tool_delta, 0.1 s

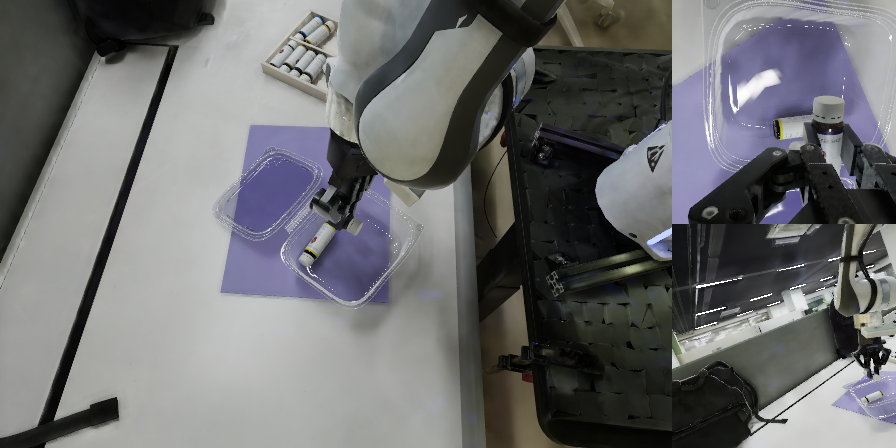R 2 555 289, -15 97 -19, -56 -25 -79, 22. Camera 668, -1 90 45, 100 1 0

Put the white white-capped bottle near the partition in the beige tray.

R480411465508501510478
